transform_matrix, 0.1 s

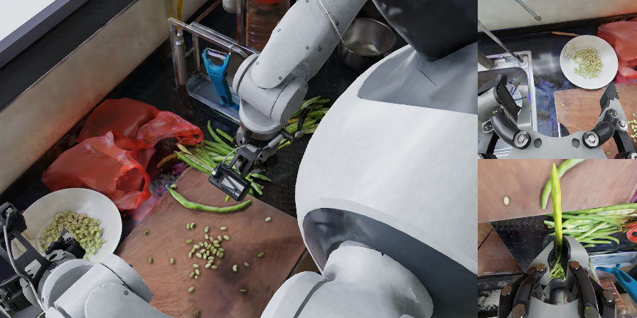R 313 -157 97, 12 -2 -99, 99 -7 12, 8. L 456 246 217, 80 -10 -59, -13 -99 0, 121. Camera -6 402 966, 32 -52 -79, -85 -53 0
right matrix: 0.072 0.990 0.123 0.313 0.997 -0.070 -0.022 -0.157 -0.013 0.125 -0.992 0.097; gripper: 0.008
left matrix: 0.583 -0.125 0.803 0.456 -0.073 -0.992 -0.102 0.246 0.809 0.000 -0.587 0.217; gripper: 0.121

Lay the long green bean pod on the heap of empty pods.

right matrix: 0.226 0.961 0.157 0.324 0.974 -0.222 -0.042 -0.221 -0.006 0.162 -0.987 0.096; gripper: 0.001
